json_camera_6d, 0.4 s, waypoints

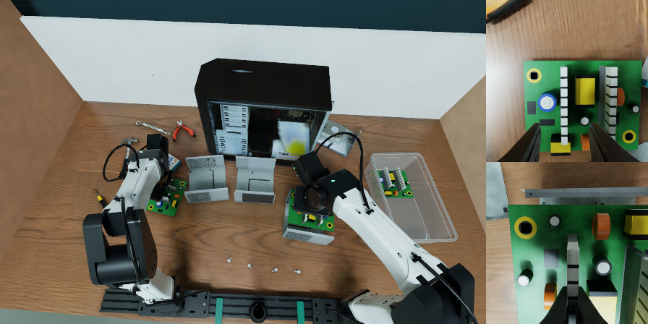R 192 130 750, 3 31 95, 98 18 -9, 6. L -289 94 827, -34 39 86, 24 -84 48, 32. Camera 870, 0 -50 -87
{"right": {"position": [0.192, 0.130, 0.750], "rotation": [0.197, -0.934, 0.297, 0.980, 0.177, -0.093], "gripper": 0.006}, "left": {"position": [-0.289, 0.094, 0.827], "rotation": [-0.910, -0.369, -0.188, 0.241, -0.842, 0.483], "gripper": 0.032}}

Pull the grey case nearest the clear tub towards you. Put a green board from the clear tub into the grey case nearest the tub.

{"right": {"position": [0.191, 0.155, 0.793], "rotation": [0.191, -0.930, 0.314, 0.981, 0.175, -0.078], "gripper": 0.000}, "left": {"position": [-0.289, 0.094, 0.827], "rotation": [-0.910, -0.369, -0.188, 0.241, -0.842, 0.483], "gripper": 0.032}}
